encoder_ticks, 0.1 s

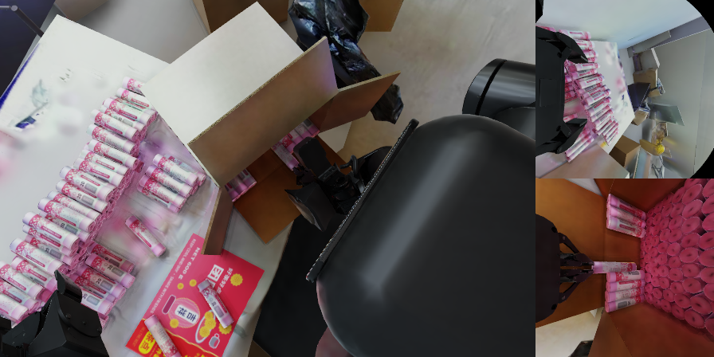R joints 32 -33 41 -119 -51 9 -64, 210 -158 25, 55 -17 -82, -29 -96 0, 7. L joints 3 15 14 -135 -18 75 -51, 468 320 277, 79 -24 -57, -30 -95 -1, 105. Camera 171 50 946, 10 -16 -98, -84 -55 0
2411,1672,2510,690,1468,2150,1324,7,2085,2221,2205,510,1847,2900,1467,105

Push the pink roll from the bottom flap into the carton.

2393,1673,2500,695,1449,2167,1324,5,2085,2221,2205,510,1847,2900,1467,105
